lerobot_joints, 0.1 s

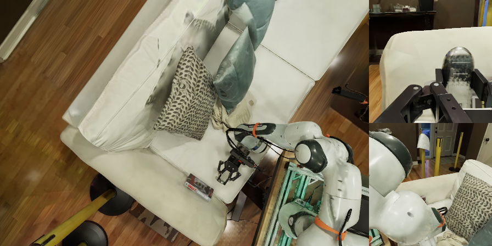R joints -76 84 22 -105 31 108 15, 346 -37 298, 27 96 1, 96 -27 -3, 41. Camera 612 -204 1658, 2 -5 -100, -95 -32 0
{"j1.pos": -75.8, "j2.pos": 83.5, "j3.pos": 21.8, "j4.pos": -104.9, "j5.pos": 31.4, "j6.pos": 107.7, "j7.pos": 15.4, "grip.pos": 47}

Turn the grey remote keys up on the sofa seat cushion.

{"j1.pos": -74.6, "j2.pos": 87.2, "j3.pos": 18.7, "j4.pos": -94.8, "j5.pos": 29.4, "j6.pos": 101.0, "j7.pos": 19.2, "grip.pos": 2}
